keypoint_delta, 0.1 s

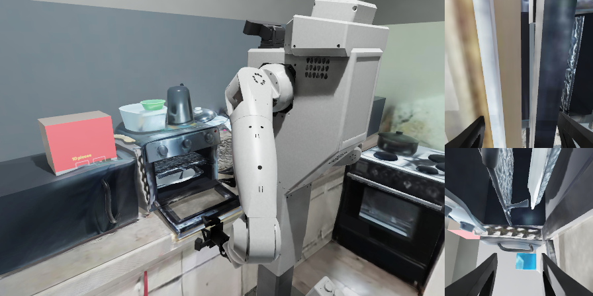R -8 576 1175, -100 0 6, 0 100 -1, 41. L -81 710 979, -64 -8 76, 6 -100 -5, 68. Camera 708, 0 34 94, 100 0 0

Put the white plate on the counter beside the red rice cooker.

R465499502499501509503510510 L499503500502504500502495500
